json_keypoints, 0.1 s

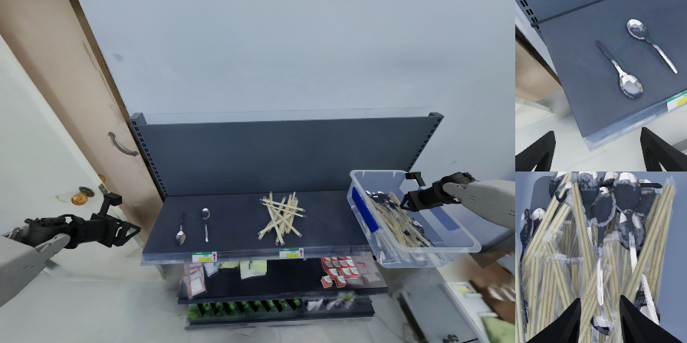R 656 -516 133, 42 8 -90, 18 -98 -1, 32. L 523 479 180, 62 -25 -75, -37 -93 1, 69. Base. Camera 154 62 722, 77 0 -64, 0 -100 0
{"right": {"points": [605.3, -525.7, 241.3, 651.3, -490.3, 133.2, 660.3, -541.0, 132.7]}, "left": {"points": [448.9, 508.9, 269.6, 506.3, 437.4, 180.4, 539.5, 519.6, 179.9]}, "base": [0.0, 0.0, 0.000]}

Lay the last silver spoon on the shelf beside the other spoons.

{"right": {"points": [607.4, -525.9, 238.3, 654.2, -490.1, 130.5, 663.4, -541.8, 130.1]}, "left": {"points": [449.1, 509.2, 269.7, 506.3, 437.0, 180.5, 539.9, 520.5, 180.0]}}
